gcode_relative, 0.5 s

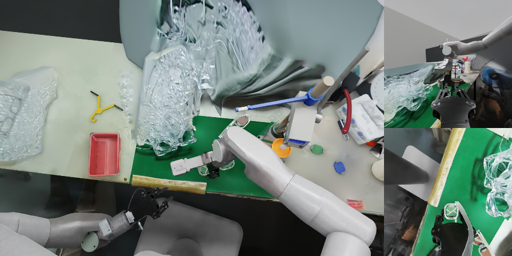R 354 22 25, -11 18 -98, 84 54 0, 46. L 220 118 135, 72 -65 26, -67 -74 1, 25. Camera 195 28 1003, 27 8 -96, 30 -96 0

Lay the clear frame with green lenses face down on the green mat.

T1 G91 G1 X0.7 Y0.6 Z-4.0 A0.2 B0.0 C0.0 S59.6
T2 G91 G1 X-0.1 Y0.3 Z0.0 A-0.1 B-0.1 C-0.1 S25.6
